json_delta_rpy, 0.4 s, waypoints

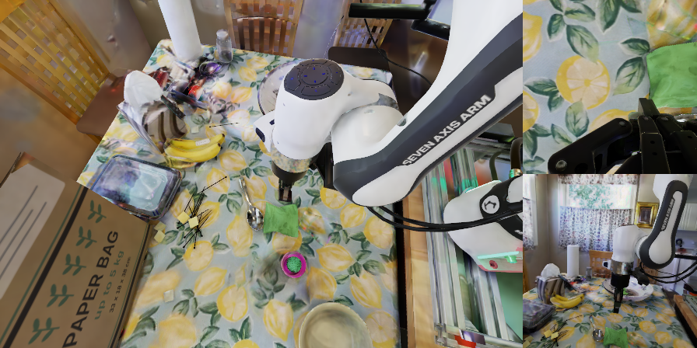R 433 -16 89, 3 -1 -100, -7 100 -1, 0. Camera 441 230 638, 9 -44 -89, -98 -20 1

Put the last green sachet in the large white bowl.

{"arm": {"position": {"x": -8.5, "y": 0.5, "z": 3.3}, "rotation": {"roll": 0.1, "pitch": 2.0, "yaw": -0.2}}}
